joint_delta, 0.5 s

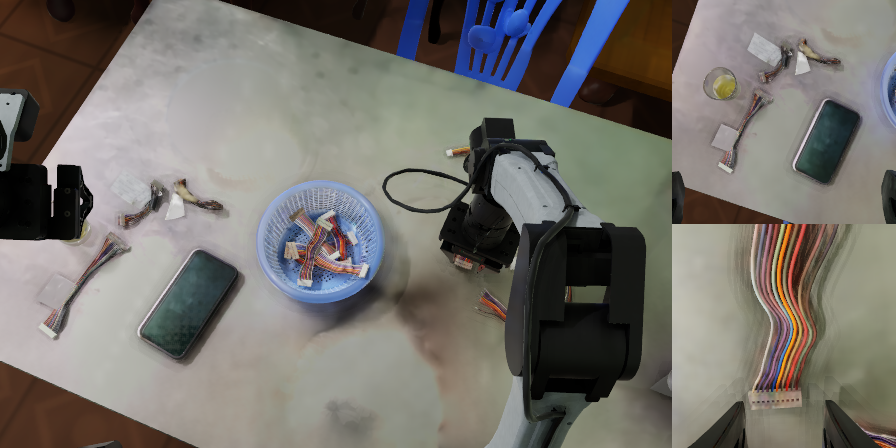R joints 0 116 77 -57 -2 23, 339 -223 22, -10 3 -99, -39 -92 1, 39. L joints 13 76 98 -85 7 12, 268 273 318, 46 -1 -89, 0 -100 2, 98. Camera 0 -42 872, 42 2 -91, 4 -100 0

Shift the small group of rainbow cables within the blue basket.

R591486642378495627501
